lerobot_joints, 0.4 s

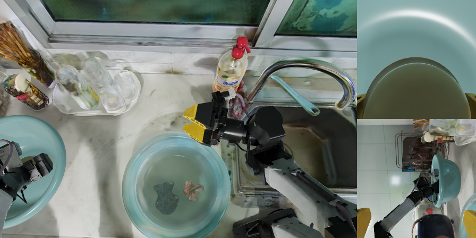R joints 0 78 28 47 -60 89, 325 -82 228, 50 87 -1, -2 -1 -100, 93. L joints 28 111 65 -17 8 14, 397 420 27, 47 11 -87, 22 -98 -1, 84. Camera 140 3 768, 34 -11 -93, -31 -95 0
{"right_j1.pos": 0.2, "right_j2.pos": 77.7, "right_j3.pos": 28.2, "right_j4.pos": 47.3, "right_j5.pos": -59.6, "right_j6.pos": 88.8, "right_grip.pos": 99, "left_j1.pos": 28.3, "left_j2.pos": 110.6, "left_j3.pos": 65.2, "left_j4.pos": -16.7, "left_j5.pos": 7.5, "left_j6.pos": 13.6, "left_grip.pos": 90}

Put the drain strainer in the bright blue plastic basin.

{"right_j1.pos": 0.2, "right_j2.pos": 77.8, "right_j3.pos": 28.2, "right_j4.pos": 47.3, "right_j5.pos": -59.6, "right_j6.pos": 88.8, "right_grip.pos": 100, "left_j1.pos": 29.9, "left_j2.pos": 110.0, "left_j3.pos": 63.7, "left_j4.pos": -15.6, "left_j5.pos": 8.0, "left_j6.pos": 13.1, "left_grip.pos": 100}
